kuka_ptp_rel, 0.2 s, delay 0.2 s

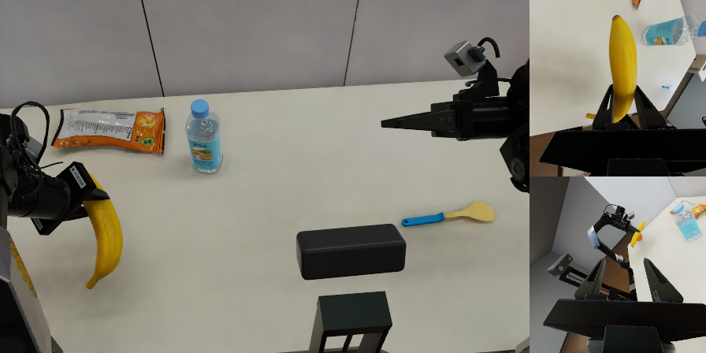R joints 6 95 -61 -37 82 54, 282 -128 300, 0 100 1, 65 0 -76, 68. L joints 13 93 -80 59 -29 -20, 280 318 156, 40 -40 -83, 36 -76 54, 33. Camera -180 93 854, 57 -5 -82, -8 -100 0

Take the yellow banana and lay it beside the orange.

R: GRIP(68.3)
L: PTP_REL {A1 1.24, A2 3.64, A3 1.87, A4 -1.85, A5 8.40, A6 -0.17}
L: GRIP(0.0)
